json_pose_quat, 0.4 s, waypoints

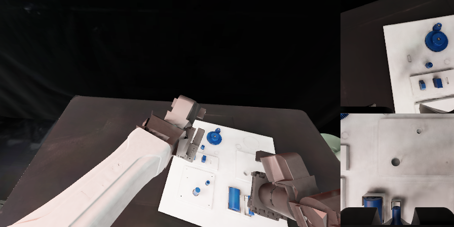R 258 -196 49, 33 -7 -94, -24 -97 -1, 11. L 407 28 89, 49 -21 -85, -40 -92 -1, 74. Camera 192 55 550, 63 0 -78, 4 -100 2
{"right": {"position": [0.258, -0.196, 0.049], "rotation": [0.016, 0.978, -0.120, 0.170], "gripper": 0.011}, "left": {"position": [0.407, 0.028, 0.089], "rotation": [0.054, 0.940, -0.199, 0.271], "gripper": 0.074}}

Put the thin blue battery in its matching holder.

{"right": {"position": [0.260, -0.196, 0.048], "rotation": [0.022, 0.977, -0.121, 0.175], "gripper": 0.000}, "left": {"position": [0.353, 0.184, 0.143], "rotation": [0.022, 0.953, -0.067, 0.296]}}
